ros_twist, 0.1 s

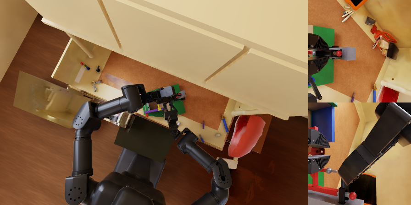R 577 22 124, 79 55 -26, 57 -82 0, 14. L 601 -10 187, 40 -56 -72, -82 -57 -1, 10. Camera 413 46 1126, 11 4 -99, 38 -93 0

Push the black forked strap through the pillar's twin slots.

right_twist: {linear: {x: 0.000, y: 0.000, z: 0.000}, angular: {x: 0.00, y: 0.00, z: 0.00}}
right_gripper: {position: 0.000}
left_twist: {linear: {x: 0.007, y: -0.006, z: -0.001}, angular: {x: 0.00, y: 0.00, z: 0.00}}
left_gripper: {position: 0.000}
